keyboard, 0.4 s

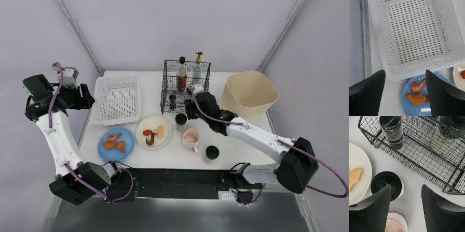R 71 654 434, -41 51 76, 88 1 47, 42. L -394 546 416, 7 56 83, 100 0 -9, 56. Camera 837, -1 86 51, 100 1 0

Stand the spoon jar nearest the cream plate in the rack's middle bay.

R> a1 f22 s11 q4 L> x1
